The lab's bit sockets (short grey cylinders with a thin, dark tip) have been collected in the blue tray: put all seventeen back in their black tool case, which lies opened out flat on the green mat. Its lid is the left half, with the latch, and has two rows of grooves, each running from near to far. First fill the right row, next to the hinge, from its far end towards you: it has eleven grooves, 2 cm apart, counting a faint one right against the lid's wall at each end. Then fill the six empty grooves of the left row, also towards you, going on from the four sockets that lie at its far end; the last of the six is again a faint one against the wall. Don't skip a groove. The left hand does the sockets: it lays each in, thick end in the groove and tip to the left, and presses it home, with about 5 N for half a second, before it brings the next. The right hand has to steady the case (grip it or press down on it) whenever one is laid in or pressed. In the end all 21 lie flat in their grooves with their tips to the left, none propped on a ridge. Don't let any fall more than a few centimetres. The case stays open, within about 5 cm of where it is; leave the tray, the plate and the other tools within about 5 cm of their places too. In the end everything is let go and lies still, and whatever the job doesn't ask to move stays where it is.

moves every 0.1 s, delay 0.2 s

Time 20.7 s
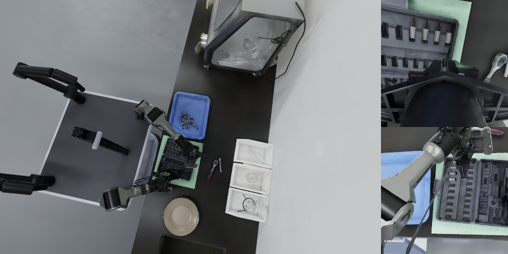C575 R469829262511594533599494484000 L510821286516598492598483486011

R497511500499501503500 L508473494497506493500
R497511500499500503500 L507472495496504493500
R497511500499500503500 L507472496496502493500
R497511500499501503500 L507472496496502493500
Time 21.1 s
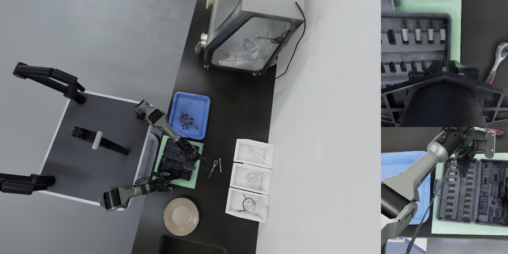C575 R469829262510594533599495485000 L511822285516598493595483474011

R497511500499501503500 L507471496495502493500
R497511500499501503500 L506474496496501494500
R497511500499501503500 L505479497496501495500
R497511500499501503500 L504488498497500497500
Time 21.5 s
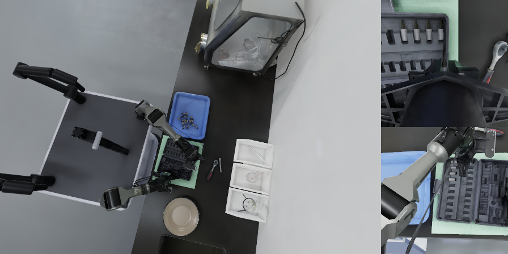C575 R469829262510594533599495485000 L512818284519598491594479473011

R497511500499501503500 L502495499
R497511500499501503500
R497511500499501503500
R497511500499501503500
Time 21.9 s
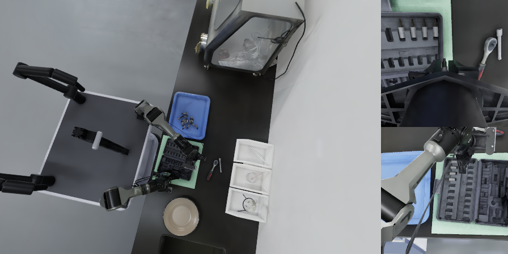C575 R469829262510594533599495485000 L513815284521597489593477472011

R497511500499501503500 L503500500
R497511500499501503500 L504500502
R497511500499501503500 L503500501
R497511500499500503500 L502501501
R497511500499501503500 L503501501
R497511500499501503500 L502501501
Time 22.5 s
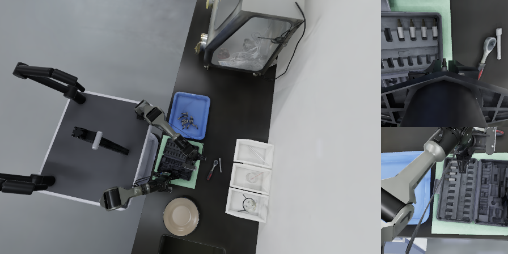C575 R469829262510594533599495485000 L513815283521597489593476472011

R497511500499501503500 L502501501
R497511500499501503500 L502501501
R497511500 L502508502502500501500
R497511500499501503500 L501516502503500503500
R497511500499501503500 L499525502504500504500
R497511500 L498532503506500506500
R497511500499501503500 L497531503506500506500
R497511500 L497528503505500505500
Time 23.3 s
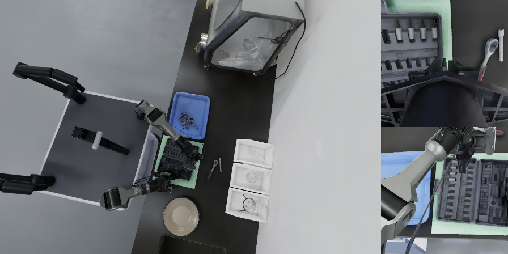C575 R469829262510594533599495485000 L513819284520598490593478472011

R497511500499501503500 L496519504504500504500
R497511500499501503500 L497513503503500503500
R497511500499501503500 L497508503502500502507
R497511500499501503500 L497505502502500502507
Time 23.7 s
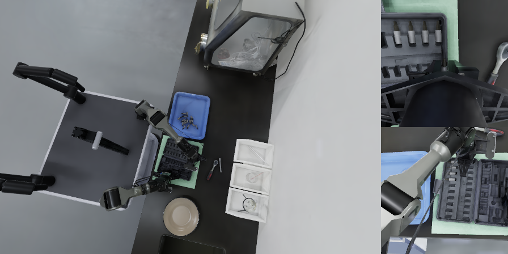C575 R469829262510594533599495485000 L513826284516599494594483471011

R497511500499501503500 L497499502499499503505
R497511500499501503500 L496494501497499505500
R497511500499501503500 L496495502497499505500
R497511500 L495496501498499504500
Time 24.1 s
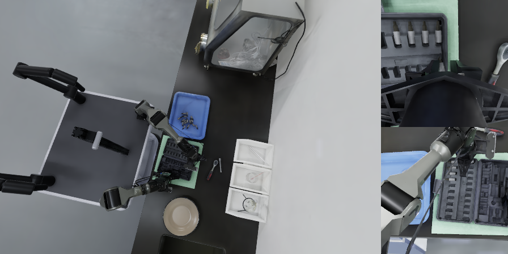C575 R469829262510594533599495485000 L513826284516599494594483472017

R497511500499501503500 L491497500493498509500
R497511500 L489497498487497515500
R497511500499501503500 L487496497481495520500
R497511500499501503500 L486496496478494522500
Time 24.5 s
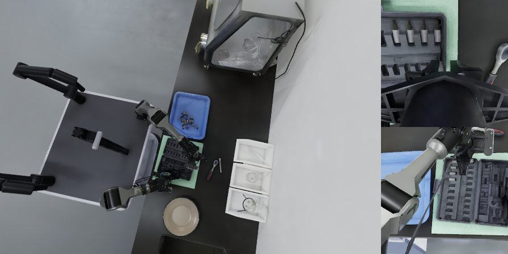C575 R469829262510594533599495485000 L514825284510598486596487475017

R497511500499501503500 L483495495476494523500
R497511500499501503500 L482493493475494523500
R497511500 L481491491474494522500
R497511500499501503500 L482489489474493521500
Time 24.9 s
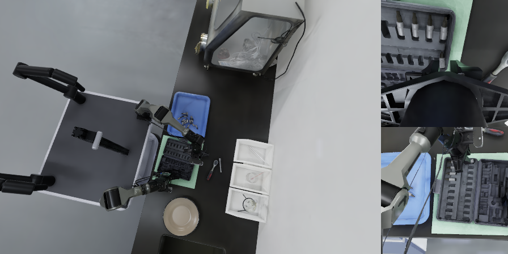C575 R469829262510594533599495485000 L512824284494594466599500484017

R497511500499501503500 L483489489479494517500
R497511500499501503500 L486490489484495514500
R497511500499501503500 L488491490489498510500
R497511500499501503500 L488492491492499507500
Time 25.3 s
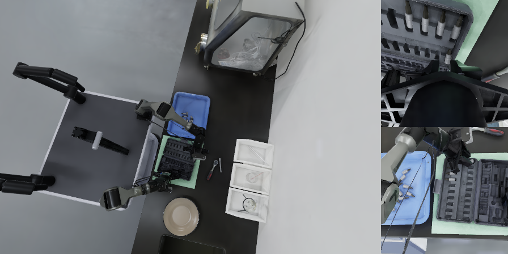C575 R469829262510594533599495485000 L510823283484582444599514492017

R497511500499501503500 L488493492494500507500
R497511500499501503500 L488494492495500507500
R497511500 L489493492495500506500
R497511500 L489493492495500506500
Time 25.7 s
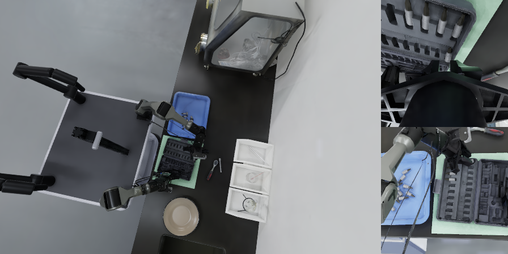C575 R469829262510594533599495485000 L510823283484580442599515492017

R497511500499501503500 L489494494496501506500
R497511500499501503500 L491495496497501505500
R497511500 L493497497498501503500
R497511500 L496499499
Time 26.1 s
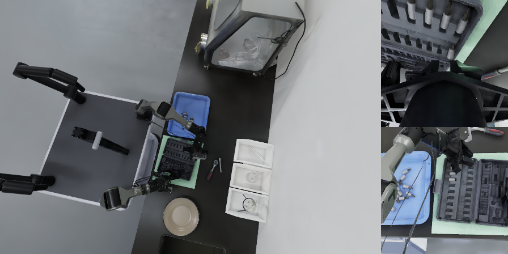C575 R469829262510594533599495485000 L509822281481578440598518493017

R497511500499501503500
R497511500499501503500
R497511500
R497511500
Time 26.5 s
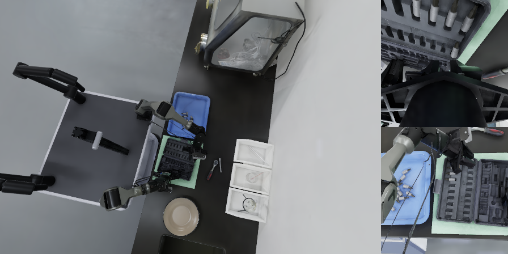C575 R469829262510594533599495485000 L508821281480576439598520492017

R497511500499501503500 L499506500501500501500
R497511500499501503500 L499512501502500503500
R497511500 L499515501502500504500
R497511500499501503500 L499518501502500504500
R497511500499501503500 L499520501503500504500
R497511500499501503500 L499521501503500504500
R497511500 L499517501502500504500
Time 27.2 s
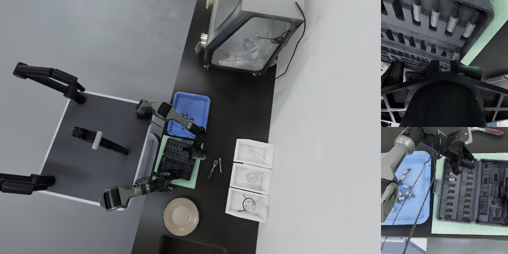C575 R469829262510594533599495485000 L507824281478576440597522492017

R497511500 L499516502502500503500
R497511500499501503500 L499516502502500503500
R497511500499501503500 L498515502502500503500
R497511500 L498515502502500503500
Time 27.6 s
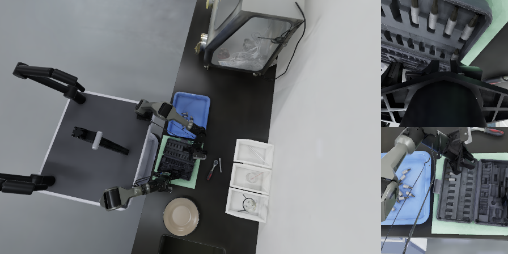C575 R469829262510594533599495485000 L507825281477576439597523492017

R497511500 L498515502503500503500
R497511500 L498514502503500503500
R497511500 L498514502503500503500
R497511500 L498514502503500502500
R497511500499501503500 L498515502503500502500
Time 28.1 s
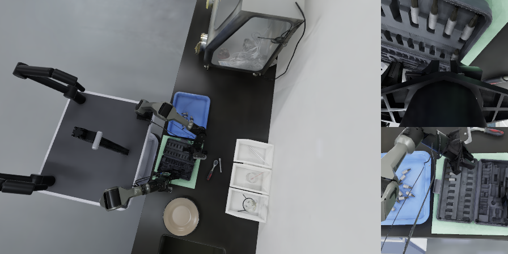C575 R469829262510594533599495485000 L507825281477576439597523492017

R497511500499501503500 L498514501502500502500
R497511500 L498499502502500502500
R497511500499501503500 L497485502503499502500
R497511500 L497480503506504494500
R497511500499500503500 L498476504509509485500
R497511500499501503500 L501477505516519470500
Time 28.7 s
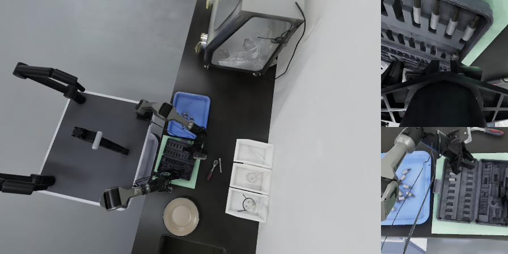C575 R469829262510594533599495485000 L507824282475577442596526493017

R497511500 L504481506522526461500
R497511500 L507487508526530457500
R497511500 L512490509527532455500
R497511500 L515490507522527462500
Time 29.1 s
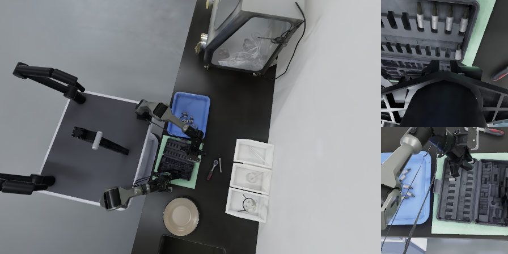C575 R469829262510594533599495485000 L504821284488593466595501468017

R497511500 L516490506517521469500
R497511500 L516490504509512479500
R497511500 L516489502504506486500
R497511499 L516488500500503489500
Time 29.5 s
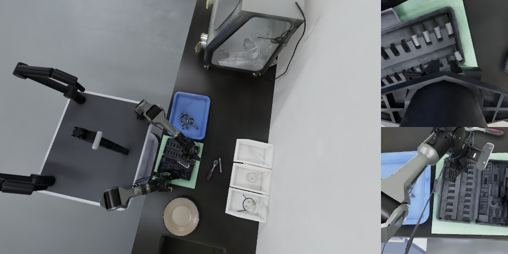C575 R469829262510594533599495485000 L504821287508599487580486442017

R497511500 L515488499499502490500
R497511500 L515488498499502490500
R497511500 L515488499499502490500
R497511500 L512490499500502492500
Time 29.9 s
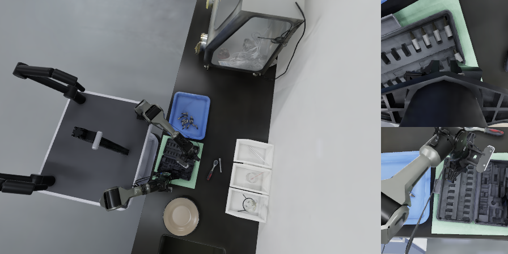C575 R469829262510594533599495485000 L505820287510599487579484441017

R497511500 L508493499500501495500
R497511500 L504497499
R497511500 L502497498
R497511500 L502498498
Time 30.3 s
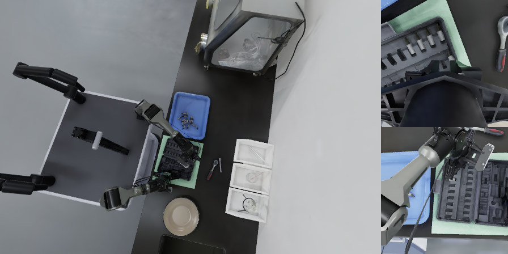C575 R469829262510594533599495485000 L507819287516598488577480440017

R497511500 L501498499
R497511500
R497511500
R497511500
